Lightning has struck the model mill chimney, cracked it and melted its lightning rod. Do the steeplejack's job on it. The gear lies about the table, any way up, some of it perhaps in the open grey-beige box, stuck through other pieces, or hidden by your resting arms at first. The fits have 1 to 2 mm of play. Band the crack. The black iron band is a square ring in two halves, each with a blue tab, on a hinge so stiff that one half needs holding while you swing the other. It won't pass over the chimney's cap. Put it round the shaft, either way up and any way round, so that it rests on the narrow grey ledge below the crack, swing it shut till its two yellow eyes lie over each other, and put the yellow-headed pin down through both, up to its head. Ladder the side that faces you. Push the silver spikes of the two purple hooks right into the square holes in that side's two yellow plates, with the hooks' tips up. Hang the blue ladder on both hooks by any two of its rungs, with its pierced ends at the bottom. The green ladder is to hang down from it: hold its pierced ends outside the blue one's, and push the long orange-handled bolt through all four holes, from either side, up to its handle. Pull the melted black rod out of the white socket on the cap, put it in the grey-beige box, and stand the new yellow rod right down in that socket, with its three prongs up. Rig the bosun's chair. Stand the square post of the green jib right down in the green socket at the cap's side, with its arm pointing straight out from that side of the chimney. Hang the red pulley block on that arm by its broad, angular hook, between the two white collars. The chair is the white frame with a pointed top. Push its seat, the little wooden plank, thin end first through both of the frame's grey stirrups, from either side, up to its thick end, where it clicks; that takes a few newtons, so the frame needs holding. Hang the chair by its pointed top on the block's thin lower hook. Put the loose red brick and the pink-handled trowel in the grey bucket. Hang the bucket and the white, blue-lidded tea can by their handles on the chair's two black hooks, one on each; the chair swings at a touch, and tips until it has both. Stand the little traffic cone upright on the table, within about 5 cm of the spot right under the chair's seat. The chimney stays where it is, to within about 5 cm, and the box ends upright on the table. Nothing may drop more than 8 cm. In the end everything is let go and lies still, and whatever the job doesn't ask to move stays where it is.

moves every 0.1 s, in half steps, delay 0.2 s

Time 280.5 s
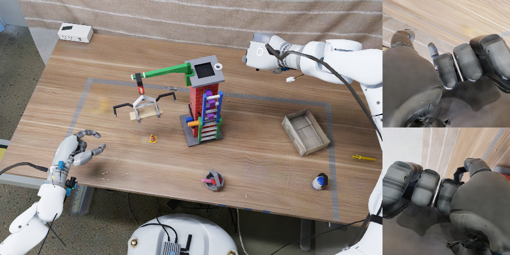C561 R552676401527574561584513447008e599646287 L422741371566562542447500584030e366695235

R544528495495514509495
R552534496495518511495
R564544494493520511495
R542534495495514509495
R540536495495514509495
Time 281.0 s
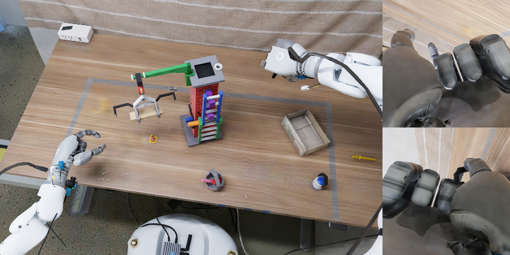C561 R566684399530579553573517434008e603650280 L422741371566562542447500584030e366695235

R546542494493516511495
R556554493493518511495
R540540495495514509495
R538542495495514509495
R542548497495518511495
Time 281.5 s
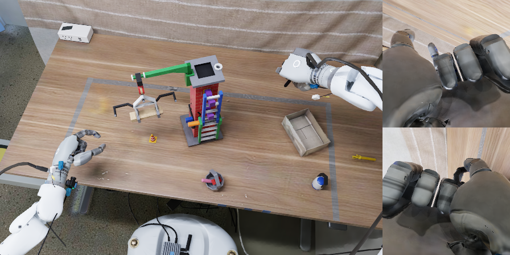C561 R576693398530583547564519425008e605653275 L422741371566562542447500584030e366695235

R554560494491520511495
R537546493493514509495
R536544496495514509495
R540550497495518511495
R550562494493520511495e499530492
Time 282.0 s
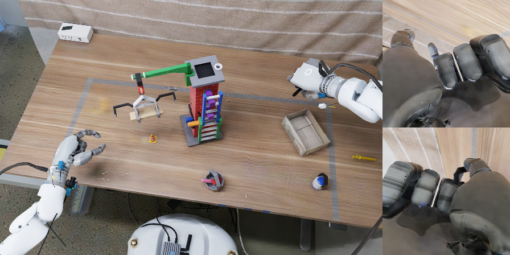C561 R586703397529588539552520417008e606656272 L422741371566562542447500584030e366695235

R534548496493514509495e498526496
R530546498493516509495
R532552500495518511495
R542564497493522513495
R532550494493516509495
